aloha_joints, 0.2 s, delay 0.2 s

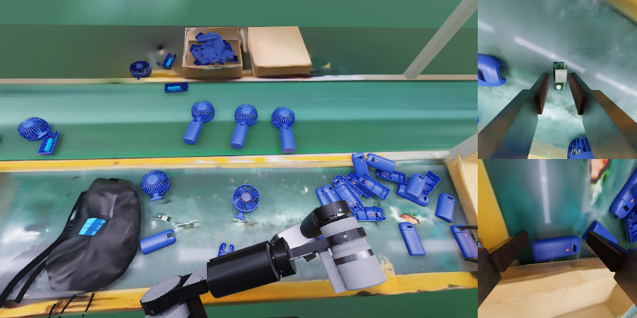R joints 131 -50 -105 -114 52 122 -56, 401 -470 48, 25 0 -97, 97 -3 25, 74. L joints -126 -115 156 -78 -26 112 79, 419 0 21, 0 -1 -100, -41 91 -1, 25. Camera 322 163 659, 50 -3 -87, -3 -100 2
[-2.205, -2.002, 2.729, -1.369, -0.460, 1.963, 1.372, 0.33, 2.280, -0.878, -1.836, -1.990, 0.909, 2.130, -0.985, 1.00]

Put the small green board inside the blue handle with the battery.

[-2.197, -1.999, 2.738, -1.358, -0.449, 1.951, 1.368, 0.14, 2.280, -0.878, -1.836, -1.990, 0.909, 2.130, -0.985, 1.00]
